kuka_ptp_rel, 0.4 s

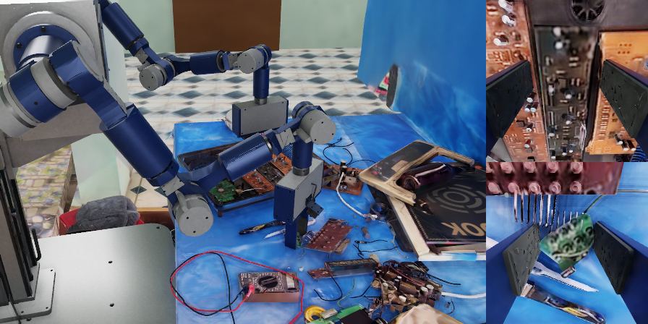R joints -60 93 88 -84 -1 114 48, 468 -258 14, 0 0 -100, -72 -69 0, 46. L joints -128 -116 125 -59 -4 104 -145, 485 105 30, 1 0 -100, 98 21 1, 58. Camera 120 -1101 704, 22 85 -48, 97 -25 1

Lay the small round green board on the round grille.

R: PTP_REL {A1 3.01, A2 0.32, A3 -0.33, A4 -3.44, A5 -0.22, A6 6.58, A7 -0.19}
R: GRIP(29.0)
L: PTP_REL {A1 -2.66, A2 -0.04, A3 -1.02, A4 -3.76, A5 -1.15, A6 6.34, A7 0.30}
L: GRIP(56.5)
